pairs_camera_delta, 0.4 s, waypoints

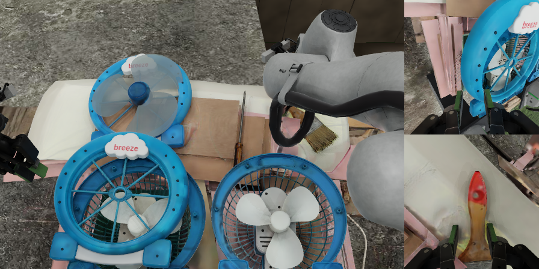R 224 -71 1126, -10 42 90, 77 -54 34, 46. L -335 76 871, 54 56 63, 84 -28 -47, 35. Camera 971, 0 -51 -86

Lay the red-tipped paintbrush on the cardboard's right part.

R: position x=-1 y=-9 z=+13 rotation rx=+1.7 ry=+0.0 rz=+0.0 grip=-46 | L: position x=+126 y=-53 z=+8 rotation rx=-5.4 ry=-7.5 rz=+8.6 grip=-1
